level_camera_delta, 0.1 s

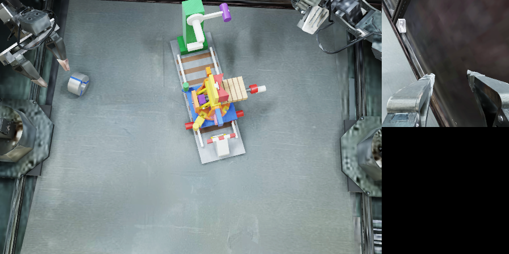R 253 760 538, -50 44 75, 46 -60 65, 42. L -321 834 339, 51 58 -64, 52 38 76, 64. Camera 948, 1 97 25, 100 -1 0

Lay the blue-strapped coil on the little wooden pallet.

R488492495508485508499 L498513506499494483501
